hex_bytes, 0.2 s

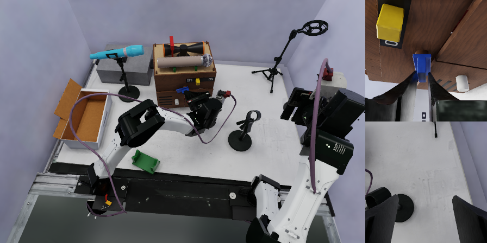R 378 504 378, 20 37 90, 98 0 -22, 67. L 40 693 589, -24 5 97, 30 95 3, 10. Camera 849, 2 85 53, 100 -2 0

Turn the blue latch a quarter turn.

8008008008008008003778068047FF84F811984FFF
